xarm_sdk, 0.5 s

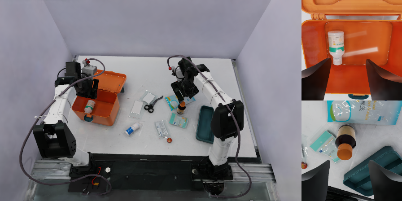R 357 -178 133, 21 11 -97, 49 -87 1, 60. L 351 327 165, 52 -9 -85, -20 -98 -2, 56. Camera -165 0 978, 51 1 -86, 2 -100 0
right.set_servo_cartesian([356.6, -177.7, 132.7, 179.7, -13.8, 29.4])
right.set_gripper_position(589)
left.set_servo_cartesian([351.3, 326.7, 165.0, -178.7, -31.6, -12.4])
left.set_gripper_position(553)

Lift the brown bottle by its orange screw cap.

right.set_servo_cartesian([356.6, -177.7, 132.7, 179.8, -13.8, 29.4])
right.set_gripper_position(592)
left.set_servo_cartesian([346.2, 318.4, 178.3, -180.1, -32.1, -11.6])
left.set_gripper_position(551)
